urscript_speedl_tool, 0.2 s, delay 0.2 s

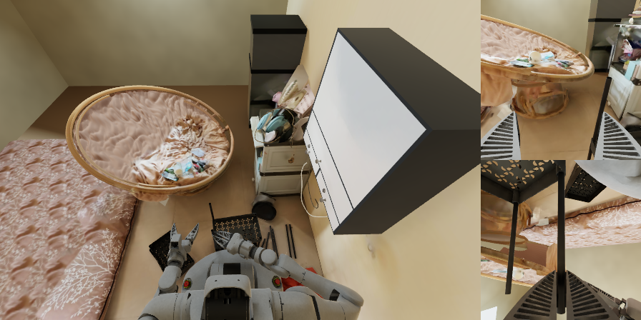R -131 1141 424, -83 31 47, -49 0 -87, 11. L -288 1101 461, -1 39 92, 100 0 2, 119. Camera 1652, 1 76 65, 100 -1 0

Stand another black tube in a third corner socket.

speedl(in_tool([0.000, -0.002, -0.001, 0.00, 0.00, 0.00]), a=5) # right
rq_move(163) # right
speedl(in_tool([0.000, 0.000, 0.000, 0.00, 0.00, 0.00]), a=5) # left
rq_move(2) # left
